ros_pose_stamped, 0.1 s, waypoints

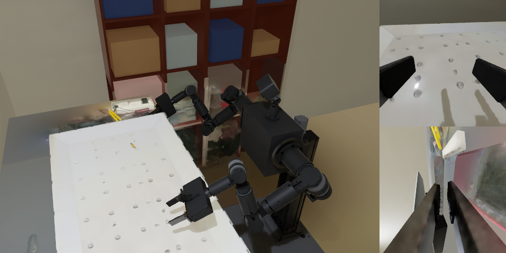R 552 -631 77, 92 18 -36, -35 -5 -93, 9. L 680 323 234, 84 -14 -52, -17 -99 1, 86. Base. Head -17 40. Camera 892 1180 1241, -26 -78 -56, -95 32 0
right_pose: {position: {x: 0.5515, y: -0.6309, z: 0.0773}, orientation: {x: -0.631, y: 0.530, z: -0.357, w: 0.440}}
right_gripper: {position: 0.0086}
left_pose: {position: {x: 0.6798, y: 0.3230, z: 0.2343}, orientation: {x: 0.869, y: -0.071, z: 0.487, w: 0.043}}
left_gripper: {position: 0.0860}
base: {forward: 0.0000, left: 0.0000, turn_left: 0.000}
head: {pan: -0.297, tilt: 0.699}

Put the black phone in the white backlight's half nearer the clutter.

right_pose: {position: {x: 0.5535, y: -0.6318, z: 0.0911}, orientation: {x: -0.629, y: 0.529, z: -0.364, w: 0.439}}
right_gripper: {position: 0.0000}
left_pose: {position: {x: 0.6798, y: 0.3231, z: 0.2344}, orientation: {x: 0.869, y: -0.071, z: 0.487, w: 0.043}}
base: {forward: -0.0006, left: -0.0001, turn_left: 0.000}
